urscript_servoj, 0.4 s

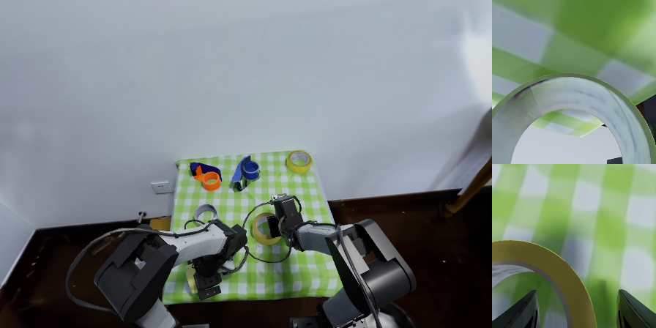R joints 19 87 31 6 7 8, 337 -125 42, 65 10 -76, 15 -99 0, 51. L joints -42 94 46 -64 -20 21, 157 155 39, -3 49 -87, -93 -34 -16, 97. Camera -121 -11 829, 69 -1 -72, -6 -100 -4
servoj([0.3278, 1.5160, 0.5441, 0.1079, 0.1163, 0.1365]) # right
rq_move(121) # right
servoj([-0.7358, 1.6319, 0.8070, -1.1239, -0.3498, 0.3742]) # left
rq_move(2) # left

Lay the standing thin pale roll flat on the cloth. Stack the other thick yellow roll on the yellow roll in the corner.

servoj([0.3199, 1.5349, 0.5471, 0.1103, 0.1067, 0.1204]) # right
rq_move(175) # right
servoj([-0.7319, 1.6375, 0.8086, -1.1026, -0.3714, 0.3913]) # left
rq_move(55) # left
